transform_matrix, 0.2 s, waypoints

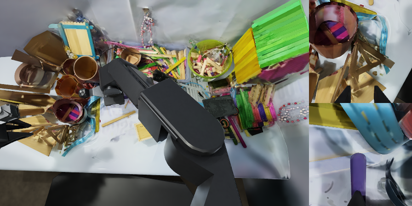R 474 94 15, -5 15 -99, 94 35 0, 0. L 305 245 193, 19 -29 -94, -84 -54 0, 21. Camera 314 -85 603, 27 3 -96, 15 -99 1
right matrix: -0.345 0.937 -0.050 0.474 0.926 0.349 0.147 0.094 0.155 0.005 -0.988 0.015; gripper: 0.000
left matrix: 0.506 -0.841 0.188 0.305 -0.791 -0.540 -0.288 0.245 0.344 -0.003 -0.939 0.193; gripper: 0.021

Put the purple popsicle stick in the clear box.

right matrix: -0.339 0.938 -0.067 0.469 0.924 0.345 0.162 0.089 0.175 -0.007 -0.985 0.013
left matrix: 0.504 -0.845 0.181 0.305 -0.795 -0.535 -0.284 0.245 0.337 -0.001 -0.941 0.194; gripper: 0.022
